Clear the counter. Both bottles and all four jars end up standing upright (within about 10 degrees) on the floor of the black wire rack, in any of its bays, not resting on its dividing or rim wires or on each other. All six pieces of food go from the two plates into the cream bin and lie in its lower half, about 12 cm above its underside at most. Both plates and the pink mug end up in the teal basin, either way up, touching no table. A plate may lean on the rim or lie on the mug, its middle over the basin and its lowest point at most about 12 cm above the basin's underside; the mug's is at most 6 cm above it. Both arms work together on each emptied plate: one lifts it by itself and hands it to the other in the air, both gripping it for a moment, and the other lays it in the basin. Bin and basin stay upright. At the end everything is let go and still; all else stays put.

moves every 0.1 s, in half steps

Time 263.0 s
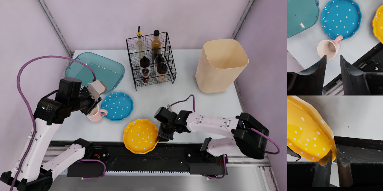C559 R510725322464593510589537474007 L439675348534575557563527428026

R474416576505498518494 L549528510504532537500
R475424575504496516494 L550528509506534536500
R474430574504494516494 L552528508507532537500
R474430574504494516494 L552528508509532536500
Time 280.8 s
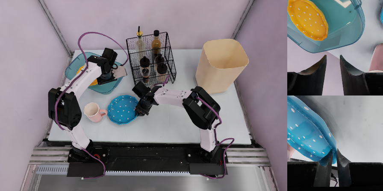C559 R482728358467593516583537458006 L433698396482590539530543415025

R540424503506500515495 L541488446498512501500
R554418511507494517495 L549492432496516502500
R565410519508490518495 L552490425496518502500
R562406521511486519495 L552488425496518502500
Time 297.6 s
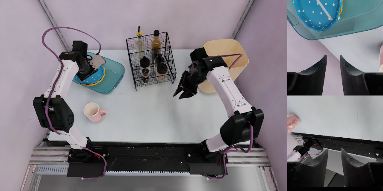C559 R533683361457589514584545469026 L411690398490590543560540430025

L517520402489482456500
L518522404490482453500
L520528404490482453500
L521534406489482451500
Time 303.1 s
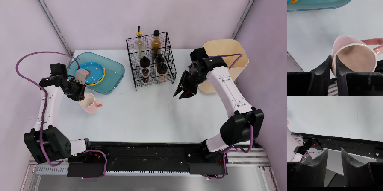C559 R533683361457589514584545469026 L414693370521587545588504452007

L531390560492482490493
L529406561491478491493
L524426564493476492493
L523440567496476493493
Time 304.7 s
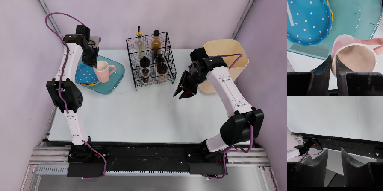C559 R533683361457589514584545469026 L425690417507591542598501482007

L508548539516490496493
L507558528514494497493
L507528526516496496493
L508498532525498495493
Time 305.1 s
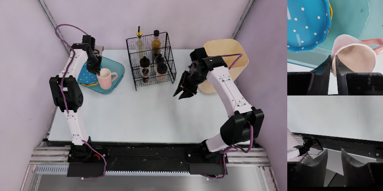C559 R533683361457589514584545469026 L425706416505593536599501485007

L509482541528498493493
L508490535527498494493
L507484526522498495493
L507478526522498495493
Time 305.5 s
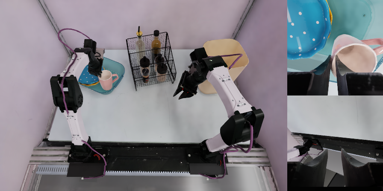C559 R533683361457589514584545469026 L425712417505592539599501485007

L506470527522498495493
L507474526519498494493
L506480524518498495493
L507486521516498496493
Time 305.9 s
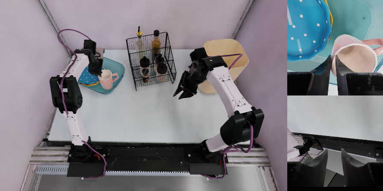C559 R533683361457589514584545469026 L425712418505591542599501485007

L506490519515498494493
L506496519513498495493
L506496519511498496493
L506496519511498494493
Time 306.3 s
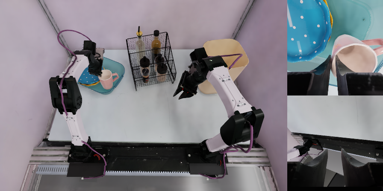C559 R533683361457589514584545469026 L425712418505590544599501485007

L505496518509498495493
L506496515509498495493
L506496515507498496493
L506494515507498496493
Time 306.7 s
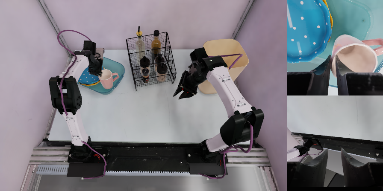C559 R533683361457589514584545469026 L425712419506589545599501485007

L505494513507500496493
L504494511505500497493
L504494507
L503496505
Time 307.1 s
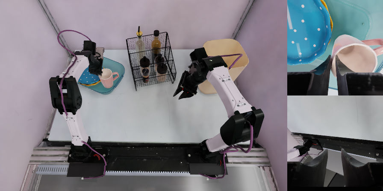C559 R533683361457589514584545469026 L425712420506588547599501486007

L504496503
L503496501
L503496501
L503496501
L503496501
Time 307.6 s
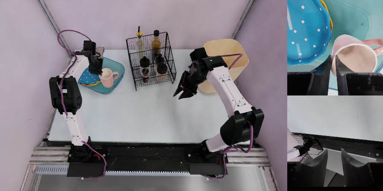C559 R533683361457589514584545469026 L426712420506588548599501486007

hold
hold
hold
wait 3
L500496500500500500521
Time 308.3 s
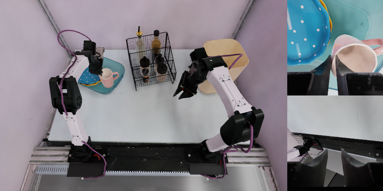C559 R533683361457589514584545469026 L426712420507588547599500486008

L500496500500500500521
L500498500500500500519
L497506495
L495510491
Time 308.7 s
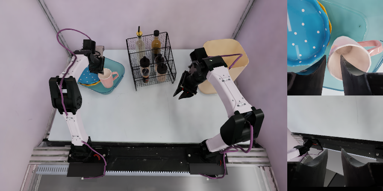C559 R533683361457589514584545469026 L426710421508587549599499486027

L496510493
L496510493
L495476491
L496444489
L495412471503500501500
L494394453507500501500
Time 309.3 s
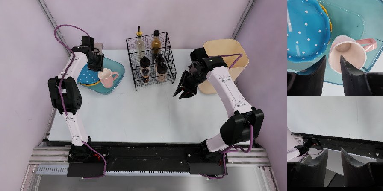C559 R533683361457589514584545469026 L426703421508587549599500486027

L492408424509500500500
L490414412511500499500
L490432407511500499500
L493446413511500499500
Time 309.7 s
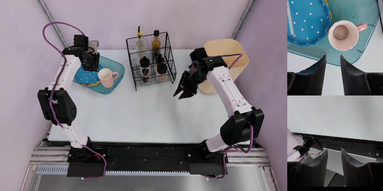C559 R533683361457589514584545469026 L426690411508583555599500486027

L496458422509500500500
L494462428508500498500
L496472452506500499500
L498488471
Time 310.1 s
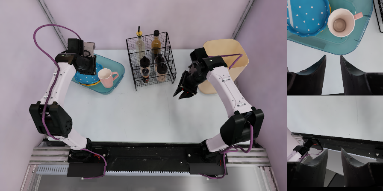C559 R533683361457589514584545469026 L425682400508579560599501485027

L497502486
L497514490
L498514492
L498512492
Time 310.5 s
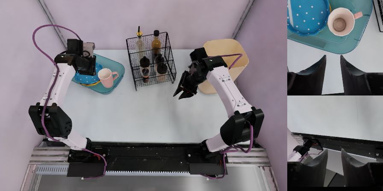C559 R533683361457589514584545469026 L425682399508580560599501485027

L499508494
L498504496
L498502496
hold
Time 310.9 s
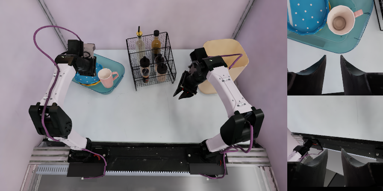C559 R533683361457589514584545469026 L425684399509580559599500485027

L497496499
L497496499
L497496499
L497496499
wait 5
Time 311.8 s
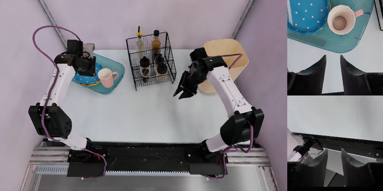C559 R533683361457589514584545469026 L425683399509580559599500486027

hold
hold
hold
hold
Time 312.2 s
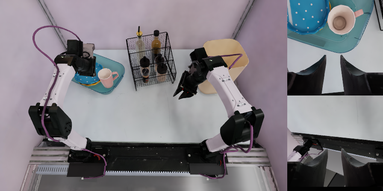C559 R533683361457589514584545469026 L425683399509580559599500486027

hold
hold
hold
hold
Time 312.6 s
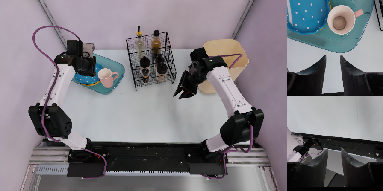C559 R533683361457589514584545469026 L425683399509580559599500486027

hold
hold
hold
hold
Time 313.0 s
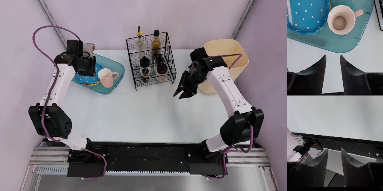C559 R533683361457589514584545469026 L425683399509580559599500486027

done
